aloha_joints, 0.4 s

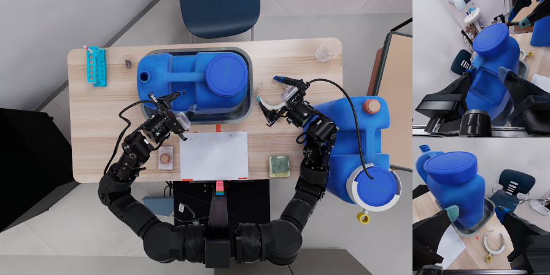R joints 42 35 -7 85 65 34 -64, 426 -146 383, 65 67 -36, 71 -71 -4, 73. L joints -60 -48 34 101 -58 -31 50, 395 79 442, 65 -66 -37, -75 -47 -47, 42. Camera 304 0 1214, -2 5 -100, -3 -100 -4
[-1.054, -0.846, 0.601, 1.769, -1.017, -0.535, 0.874, 0.45, 0.738, 0.619, -0.119, 1.492, 1.133, 0.588, -1.112, 0.78]

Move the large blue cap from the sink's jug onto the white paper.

[-1.126, -0.795, 0.648, 1.612, -1.169, -0.554, 0.887, 0.45, 0.961, 0.634, -0.253, 1.383, 1.333, 0.675, -1.212, 0.78]
